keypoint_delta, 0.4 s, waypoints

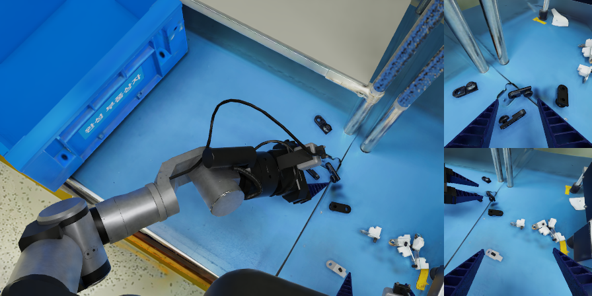R 290 1024 26, 16 59 79, 98 -2 -19, 103. L 206 1088 256, 83 52 19, 23 0 -97, 60. Camera 1132, 0 96 27, 100 0 0

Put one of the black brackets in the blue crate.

L527532503496501503501500494
